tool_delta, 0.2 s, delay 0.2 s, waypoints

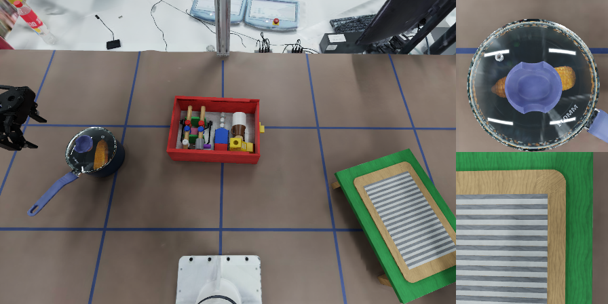R 654 536 80, -8 100 -3, 95 8 31, 43. L -535 559 268, 0 100 0, 0 0 -100, 76. Camera 788, 1 93 36, 100 -1 0

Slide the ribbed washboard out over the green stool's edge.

R500500500499500501501 L484502492499499499501
